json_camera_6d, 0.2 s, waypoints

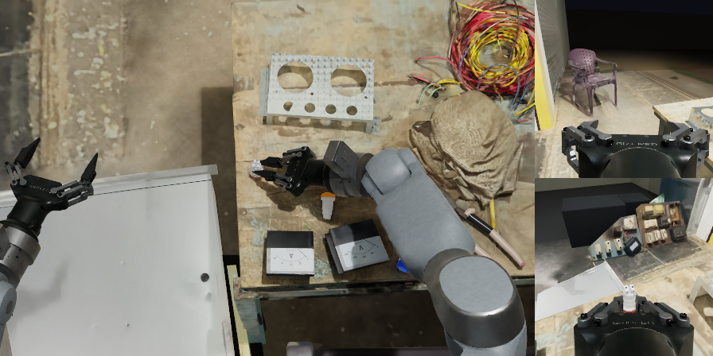R -17 -20 1276, -77 -8 64, 36 -87 33, 17. L -330 -54 1103, 27 -78 57, 96 25 -11, 102. Camera 1227, 0 -34 -94
{"right": {"position": [-0.017, -0.020, 1.276], "rotation": [-0.534, -0.478, -0.697, 0.358, -0.875, 0.326], "gripper": 0.017}, "left": {"position": [-0.330, -0.054, 1.103], "rotation": [0.059, -0.572, -0.818, 0.962, 0.251, -0.106], "gripper": 0.102}}

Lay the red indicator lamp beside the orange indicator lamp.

{"right": {"position": [-0.017, -0.028, 1.255], "rotation": [-0.535, -0.475, -0.698, 0.357, -0.876, 0.323], "gripper": 0.000}, "left": {"position": [-0.330, -0.054, 1.103], "rotation": [0.059, -0.572, -0.818, 0.962, 0.251, -0.106], "gripper": 0.102}}
